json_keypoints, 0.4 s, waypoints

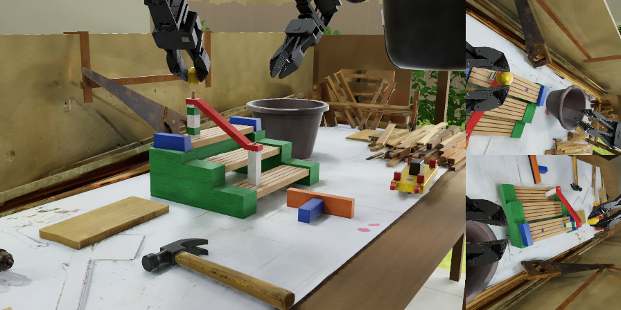R 459 -222 238, 16 65 -75, 97 -24 0, 23. L 485 83 251, 26 -66 -71, -93 -37 0, 24. Camera -233 945 351, 56 -79 -23, -81 -58 0
{"right": {"points": [439.6, -299.9, 327.8, 437.9, -217.1, 238.3, 480.0, -227.5, 238.3]}, "left": {"points": [453.1, 161.5, 335.5, 464.4, 74.6, 250.8, 504.9, 90.6, 251.0]}}

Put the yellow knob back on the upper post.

{"right": {"points": [439.6, -300.1, 327.8, 437.5, -217.1, 238.3, 480.5, -227.9, 238.3]}, "left": {"points": [457.3, 157.8, 331.4, 475.4, 73.2, 247.0, 502.9, 84.0, 247.1]}}
